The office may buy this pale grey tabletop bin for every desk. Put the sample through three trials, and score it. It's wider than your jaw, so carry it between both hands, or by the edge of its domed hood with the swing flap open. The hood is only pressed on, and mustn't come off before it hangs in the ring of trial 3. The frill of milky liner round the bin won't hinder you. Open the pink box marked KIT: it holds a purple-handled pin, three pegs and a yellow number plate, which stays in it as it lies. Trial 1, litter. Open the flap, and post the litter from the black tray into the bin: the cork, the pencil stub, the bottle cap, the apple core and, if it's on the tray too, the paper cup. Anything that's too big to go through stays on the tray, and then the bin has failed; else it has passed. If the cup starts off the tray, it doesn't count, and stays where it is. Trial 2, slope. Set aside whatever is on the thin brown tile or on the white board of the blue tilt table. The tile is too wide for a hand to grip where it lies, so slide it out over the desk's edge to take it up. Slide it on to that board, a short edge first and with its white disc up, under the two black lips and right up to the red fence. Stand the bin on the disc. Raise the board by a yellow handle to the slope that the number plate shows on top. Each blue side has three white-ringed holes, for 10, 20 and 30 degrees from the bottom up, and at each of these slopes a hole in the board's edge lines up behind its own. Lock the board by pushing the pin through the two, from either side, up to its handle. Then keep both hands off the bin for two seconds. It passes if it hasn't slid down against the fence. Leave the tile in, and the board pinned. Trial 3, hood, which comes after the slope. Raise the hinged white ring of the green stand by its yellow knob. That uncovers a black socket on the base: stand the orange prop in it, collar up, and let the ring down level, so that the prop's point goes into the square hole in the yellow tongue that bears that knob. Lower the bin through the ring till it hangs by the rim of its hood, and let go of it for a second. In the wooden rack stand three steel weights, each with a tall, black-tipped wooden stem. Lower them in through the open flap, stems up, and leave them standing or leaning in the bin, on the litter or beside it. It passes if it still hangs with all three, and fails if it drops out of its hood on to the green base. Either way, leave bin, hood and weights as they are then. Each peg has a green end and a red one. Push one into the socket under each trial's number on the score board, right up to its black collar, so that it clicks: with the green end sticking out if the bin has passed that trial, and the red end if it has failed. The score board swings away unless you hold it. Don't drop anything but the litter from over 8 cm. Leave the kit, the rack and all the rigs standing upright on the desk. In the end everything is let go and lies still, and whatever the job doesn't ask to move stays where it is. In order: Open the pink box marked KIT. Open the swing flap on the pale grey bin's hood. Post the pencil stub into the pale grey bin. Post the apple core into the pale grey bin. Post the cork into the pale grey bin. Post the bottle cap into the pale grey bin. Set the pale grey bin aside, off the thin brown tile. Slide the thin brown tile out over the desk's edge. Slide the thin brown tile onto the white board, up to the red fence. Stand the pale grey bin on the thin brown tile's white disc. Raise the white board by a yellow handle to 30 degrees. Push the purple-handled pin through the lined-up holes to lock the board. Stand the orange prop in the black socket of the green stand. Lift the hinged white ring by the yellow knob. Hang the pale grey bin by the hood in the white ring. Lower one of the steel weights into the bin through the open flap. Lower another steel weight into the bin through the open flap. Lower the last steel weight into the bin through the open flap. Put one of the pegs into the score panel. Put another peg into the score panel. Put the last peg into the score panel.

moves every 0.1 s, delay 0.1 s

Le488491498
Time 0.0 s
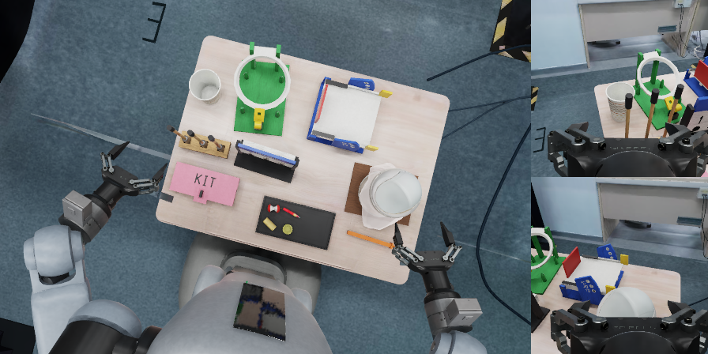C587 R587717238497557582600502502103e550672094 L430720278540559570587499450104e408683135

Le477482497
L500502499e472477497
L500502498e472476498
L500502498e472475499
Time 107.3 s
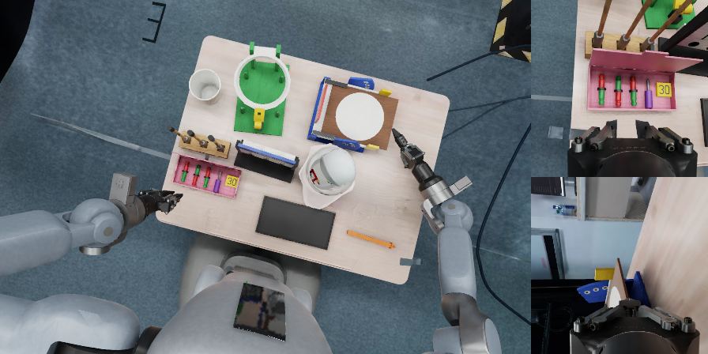C587 R591769300454524585512597479000e600693171 L439755251531593519593474475026e357618220

R493501501
R494501501e507494501
R492500501e508493502
R491501501
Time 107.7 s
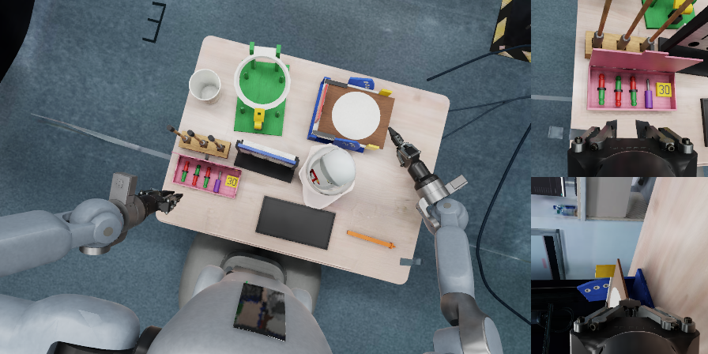C587 R588770301454524585511597479000e601693171 L439755251531593519593474475026e357618220

R493500501
R496500501
R498500500
hold
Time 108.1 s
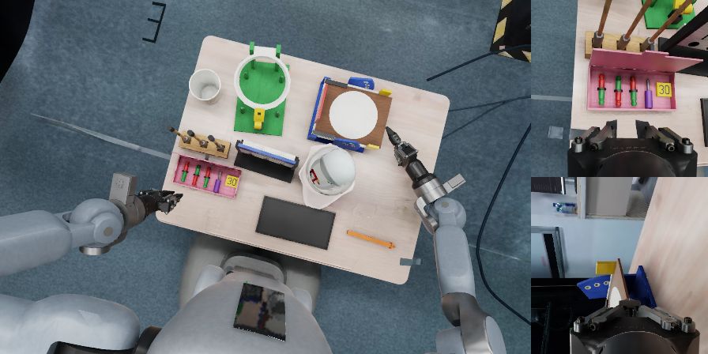C587 R586769301454524585512597479000e602691171 L439755251531593519593474475026e357618220

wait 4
R506496498
R513491496
R511481491499499496524
R506473488497498492524
R489464485496494488519e531460472
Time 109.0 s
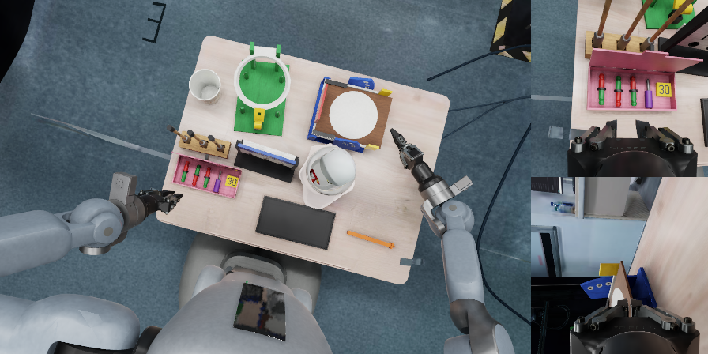C587 R590764297454530584517595476019e607685166 L439755251531593519593474475026e357618220

R475459484496491486505e531454475
R466460481496488485500
R465463481496487486500
R468466482496487486500
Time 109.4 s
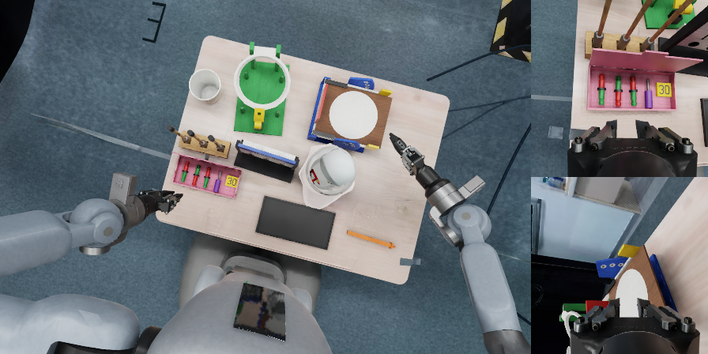C587 R582752291452544576538588473023e617670158 L439755251531593519593474475026e357618220

R471468484497487486500
R473469486498487486500
R474471487498486486500
R475473487498486487500
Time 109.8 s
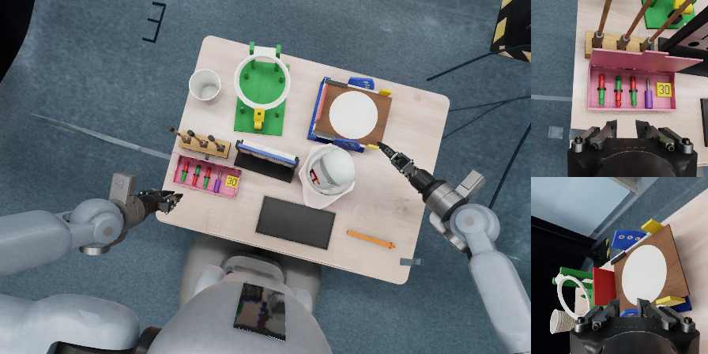C587 R572741283450558564560577477023e622658155 L439755251531593519593474475026e357618220

R476473488498487487500
R477476488498487486500
R476476489498486486500
R477479489498486487500
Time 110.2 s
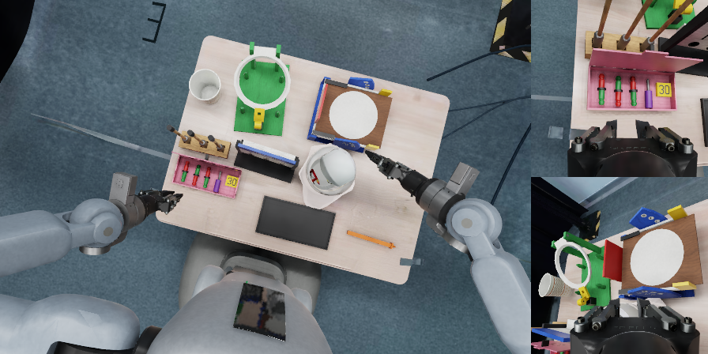C587 R561732276452573549579560488023e624652157 L439755251531593519593474475026e357618220

R477480490498486487500e504494516
R475483490498486487500e507484525
R475485490498486487500
R477489489497486486500
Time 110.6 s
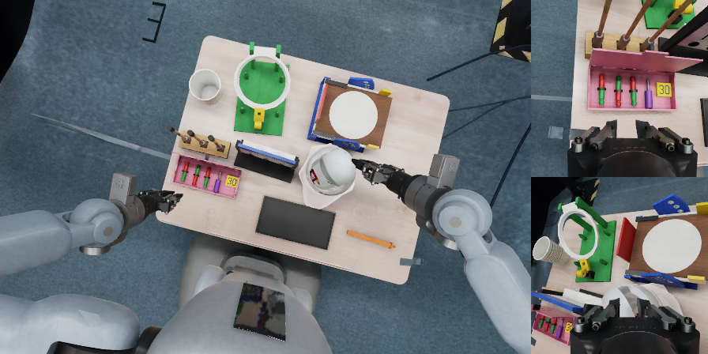C587 R551727271458583537590544502023e626647167 L439755251531593519593474475026e357618220

R477491490497486486500
R476495491497486486500
R477499491497486486500
R477503490496486487500
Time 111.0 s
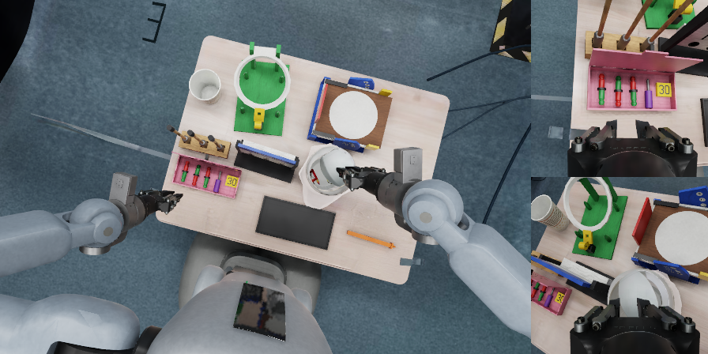C587 R542726265470592524595526519023e626635185 L439755251531593519593474475026e357618220

R478506490495486487500
R480509491495486487500e480473561
R483511494495487487500
R493507499497493492500
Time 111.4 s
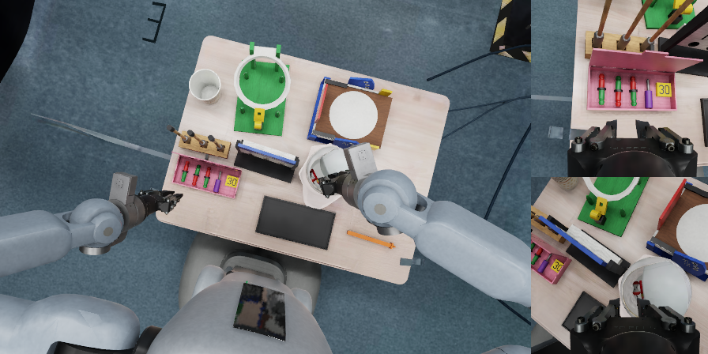C587 R532730260483598512593511536023e620627207 L439755251531593519593474475026e357618220

R495509500497494494500
R496511499496494493500e478479534
R493510499497493493500e474478536
R498507503498496495500
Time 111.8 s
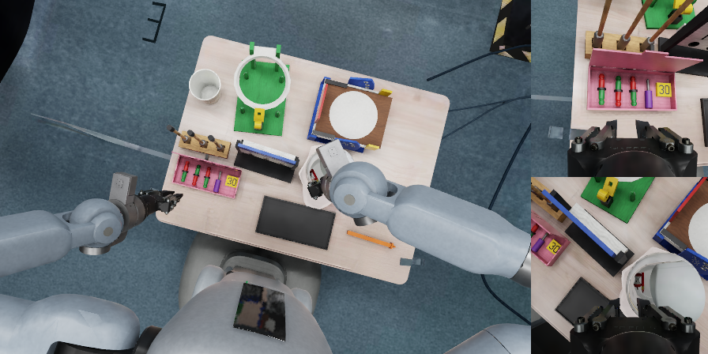C587 R530733258490599506590506544023e612622219 L439755251531593519593474475026e357618220

R500507502498497496500
R501506503498497496500e482483518
R500506502498497496500e479478519
R501505505499497496500
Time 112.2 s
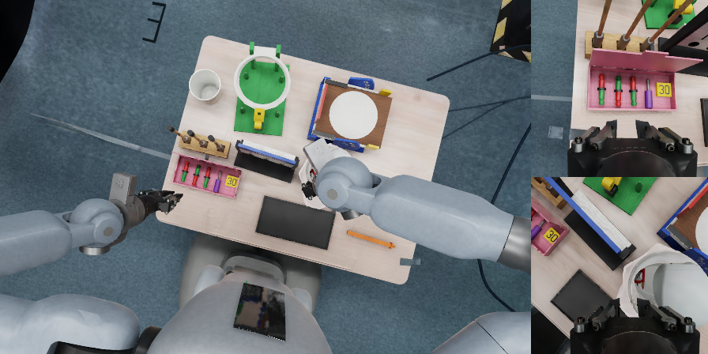C587 R529736258497600502587502549023e604616228 L439755251531593519593474475026e357618220

R501506504499498497500
R500506503499498498500e481483514
R501504502e484482511
R503499506
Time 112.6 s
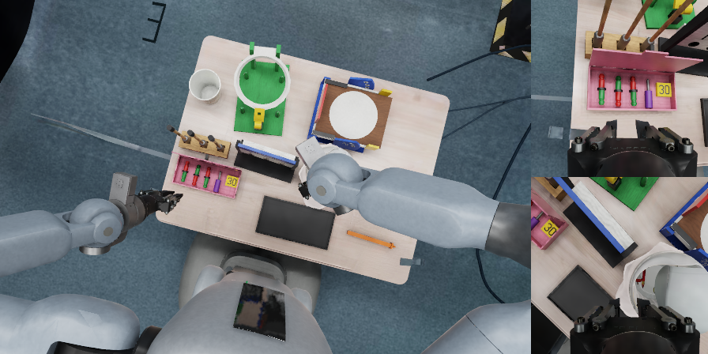C587 R528739257499600500586501552023e599612233 L439755251531593519593474475026e357618220

R502499505
R501499504
R500499504
R500499504
R501499504
R501499504
R500499504
R500499504
R501499504
R501499504
R500499504
R500508504500501500500
R500516505500503500500
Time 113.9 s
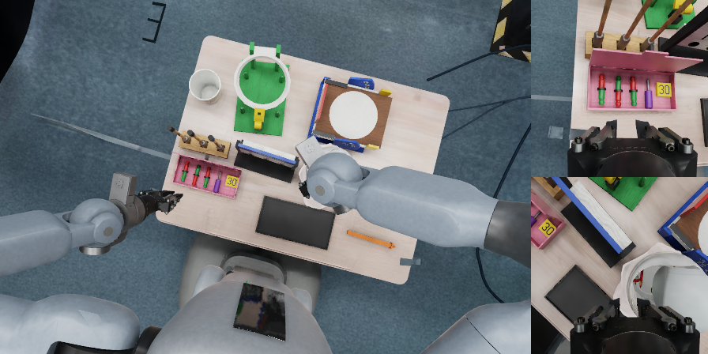C587 R529739258500600500586500552023e596610234 L439755251531593519593474475026e357618220

R501521504500503500500e485499513
R501519505e481494513
R503511506
R503509505
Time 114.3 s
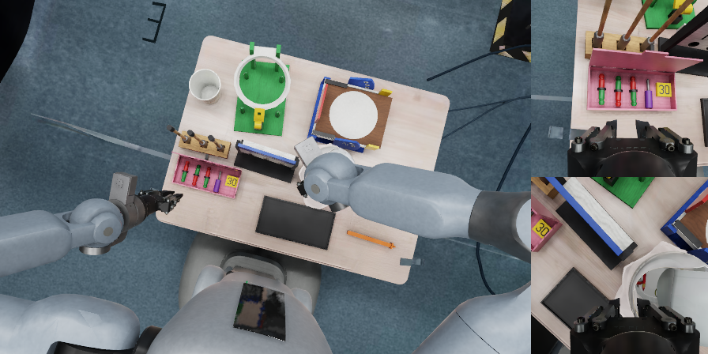C587 R529747258500600499587501550023e592610238 L439755251531593519593474475026e357618220

R501510504e487495508
R500510503e484493510
R502505505
R502504504
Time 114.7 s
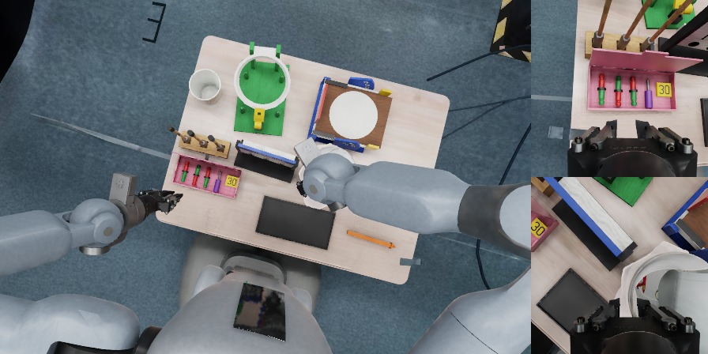C587 R529750258500600499587501550023e588609241 L439755251531593519593474475026e357618220

R500505504
R500507504e490498506
R500507504e489497506
R502505505
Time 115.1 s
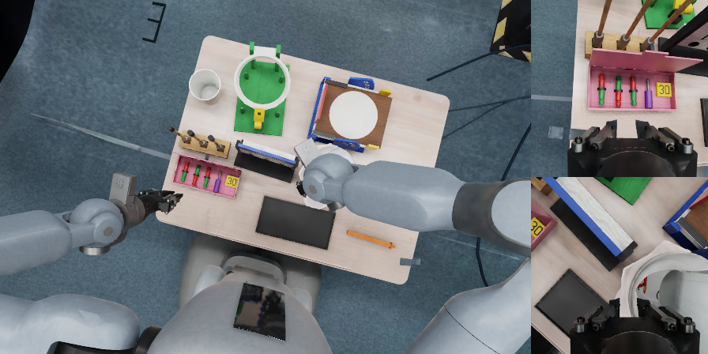C587 R528753258500600499587501550023e587610242 L439755251531593519593474475026e357618220

R501502504501501500477
R500501503501501500477
R500500503501501500486
R500500503500500500493
